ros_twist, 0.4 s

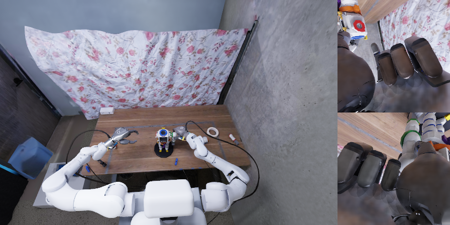R 523 -82 219, 12 24 -96, -99 6 -11, 28, tips -45 -137 236, -46 -176 240, -20 -140 138, -1 -142 133, 16 -149 128. L 474 221 311, 25 -58 -77, 87 -22 44, 42, tips -88 136 214, -88 192 219, -43 152 124, -25 150 119, -8 162 111. Camera -118 13 1284, 65 -4 -76, -6 -100 1

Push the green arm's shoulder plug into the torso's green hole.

right_twist: {linear: {x: 0.001, y: 0.012, z: 0.002}, angular: {x: 0.00, y: 0.00, z: 0.00}}
right_gripper: {position: 0.000}
right_thumb: {thumb_x: 0.000, thumb_y: 0.000, thumb_z: 0.000}
right_index: {index_x: 0.000, index_y: 0.000, index_z: 0.000}
right_middle: {middle_x: 0.000, middle_y: 0.000, middle_z: 0.000}
right_ring: {ring_x: 0.000, ring_y: 0.000, ring_z: 0.000}
right_little: {little_x: 0.000, little_y: 0.000, little_z: 0.000}
left_twist: {linear: {x: 0.000, y: 0.000, z: 0.000}, angular: {x: 0.00, y: 0.00, z: 0.00}}
left_gripper: {position: 0.045}
left_thumb: {thumb_x: 0.000, thumb_y: 0.000, thumb_z: 0.000}
left_index: {index_x: 0.000, index_y: 0.000, index_z: 0.000}
left_middle: {middle_x: 0.000, middle_y: 0.000, middle_z: 0.000}
left_ring: {ring_x: 0.000, ring_y: 0.000, ring_z: 0.000}
left_little: {little_x: 0.000, little_y: 0.000, little_z: 0.000}
